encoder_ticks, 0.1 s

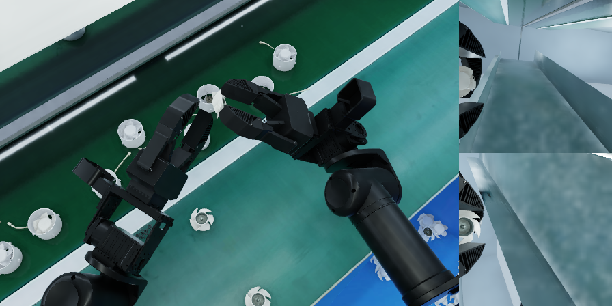R joints -28 -11 28 -65 -53 -13 74, 496 10 243, 9 84 54, 99 -2 -12, 39. L joints 3 17 -13 -111 116 19 -3, 500 52 223, 78 -57 26, -12 28 95, 56. Camera 148 37 768, 45 -4 -89, -9 -100 0
1731,1925,2361,1311,1440,1903,2894,39,2087,2238,1895,783,3368,2266,2016,56

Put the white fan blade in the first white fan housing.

1731,1925,2361,1311,1440,1903,2894,32,2071,2249,1849,772,3367,2219,2017,55
